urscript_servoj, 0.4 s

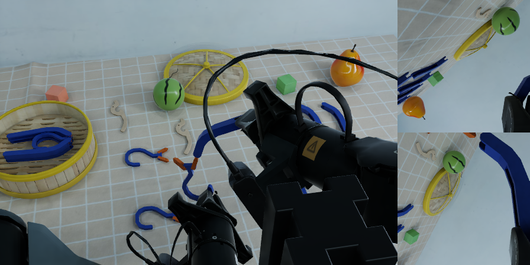R joints 77 72 -58 -66 58 -27, 243 -45 295, 86 28 -43, 26 48 84, 11. L joints -82 102 -46 89 65 85, 249 4 131, 93 -11 -35, 33 68 66, 9. Camera -111 76 647, 70 -11 -71, -16 -99 0
servoj([1.3436, 1.2494, -1.0171, -1.1484, 1.0043, -0.4669]) # right
rq_move(226) # right
servoj([-1.4235, 1.7811, -0.8035, 1.5606, 1.1405, 1.4792]) # left
rq_move(233) # left

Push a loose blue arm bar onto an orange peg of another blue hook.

servoj([1.3417, 1.2666, -1.0099, -1.1588, 0.9971, -0.4546]) # right
rq_move(255) # right
rq_move(255) # left
